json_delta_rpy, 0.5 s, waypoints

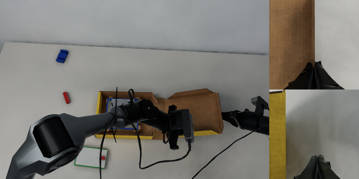R 321 -329 55, 41 65 -64, 2 -71 -71, 0. L 246 -192 72, -3 -72 -69, -100 -1 5, 3. Camera 14 -31 821, 45 3 -89, 6 -100 0

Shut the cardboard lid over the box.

{"right": {"position": {"x": 0.2, "y": 17.7, "z": -4.4}, "rotation": {"roll": 0.4, "pitch": 0.4, "yaw": 0.4}}, "left": {"grip": 0.00}}
